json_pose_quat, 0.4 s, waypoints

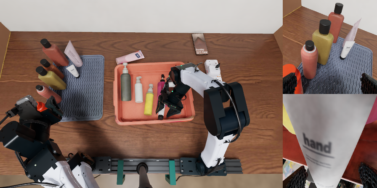R 235 -83 80, -51 44 -74, -22 -90 -38, 60. L 225 386 243, 88 30 -37, 38 -91 18, 71. Camera 53 30 802, 36 -1 -93, 1 -100 2
{"right": {"position": [0.235, -0.083, 0.080], "rotation": [0.219, -0.931, 0.051, 0.288], "gripper": 0.060}, "left": {"position": [0.225, 0.386, 0.243], "rotation": [0.039, -0.800, -0.213, -0.559], "gripper": 0.071}}

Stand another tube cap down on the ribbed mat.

{"right": {"position": [0.233, -0.078, 0.088], "rotation": [0.232, -0.931, 0.054, 0.277], "gripper": 0.059}, "left": {"position": [0.224, 0.387, 0.243], "rotation": [0.042, -0.800, -0.215, -0.559], "gripper": 0.072}}
